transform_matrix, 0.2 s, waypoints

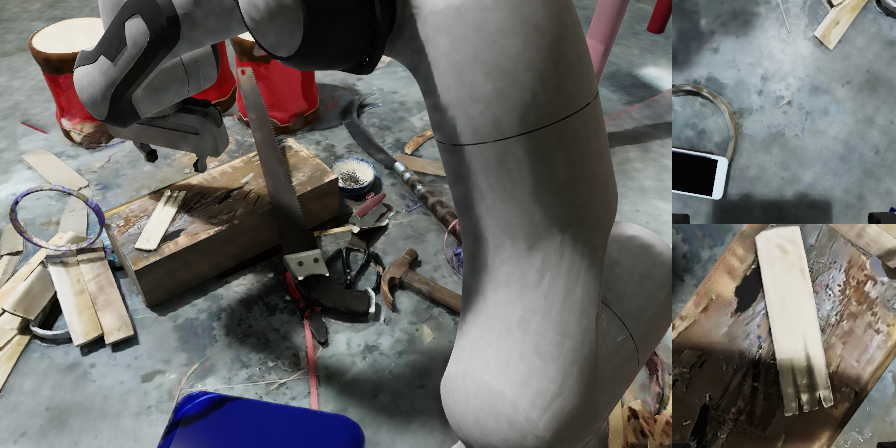R 637 -171 178, 0 0 -100, 78 62 0, 78. L 321 303 299, -5 1 -100, -2 -100 -1, 78. Camera -124 -8 729, 61 -38 -69, -54 -84 -2
right matrix: -0.622 0.783 -0.002 0.637 0.783 0.622 -0.005 -0.171 -0.002 -0.005 -1.000 0.178; gripper: 0.078
left matrix: 0.998 -0.021 -0.051 0.321 -0.020 -1.000 0.007 0.303 -0.051 -0.006 -0.999 0.299; gripper: 0.078

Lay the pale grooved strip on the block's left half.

right matrix: -0.706 0.708 -0.002 0.649 0.708 0.706 -0.005 -0.162 -0.002 -0.005 -1.000 0.162
